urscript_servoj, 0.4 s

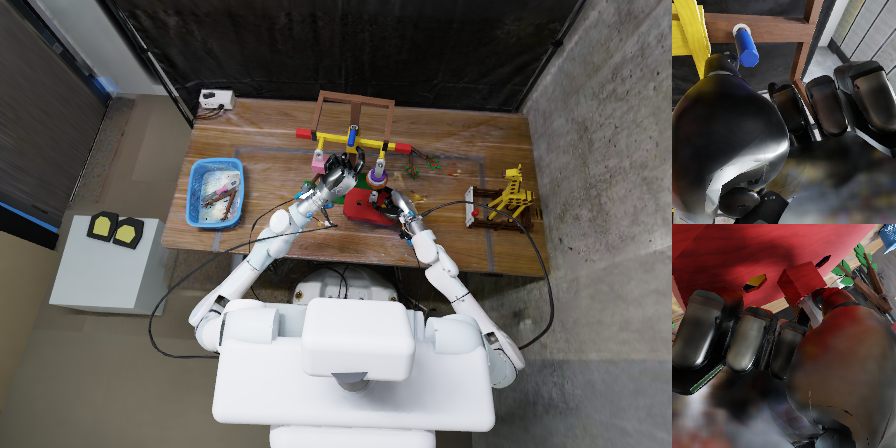R joints -74 -43 -13 -126 -5 -13 -6, 484 -69 146, 24 82 -52, -96 29 1, 6, tips -22 -154 234, -23 -168 236, -7 -144 142, 13 -145 137, 32 -150 128. L joints 59 40 24 -129 125 8 17, 523 23 383, 99 -12 0, -8 -64 77, 42, tips -36 143 233, -37 196 234, -12 152 144, 5 158 133, 24 163 123. Camera -47 28 1254, 36 2 -93, 6 -100 0
servoj([-1.2882, -0.7458, -0.2279, -2.2011, -0.0795, -0.2295, -0.1097]) # right
rq_move(239) # right
set_thumb([-0.022, -0.154, 0.234]) # right
set_index([-0.023, -0.168, 0.236]) # right
set_middle([-0.007, -0.144, 0.142]) # right
set_ring([0.013, -0.145, 0.137]) # right
set_little([0.032, -0.150, 0.128]) # right
servoj([1.0286, 0.6898, 0.4111, -2.2539, 2.1817, 0.1458, 0.3036]) # left
rq_move(142) # left
set_thumb([-0.036, 0.143, 0.233]) # left
set_index([-0.037, 0.196, 0.234]) # left
set_middle([-0.012, 0.152, 0.144]) # left
set_ring([0.005, 0.158, 0.133]) # left
set_little([0.024, 0.163, 0.123]) # left

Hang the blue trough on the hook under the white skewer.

servoj([-1.2487, -0.7401, -0.2333, -2.1707, -0.0702, -0.2234, -0.0874]) # right
rq_move(255) # right
set_thumb([-0.023, -0.153, 0.234]) # right
rq_move(143) # left
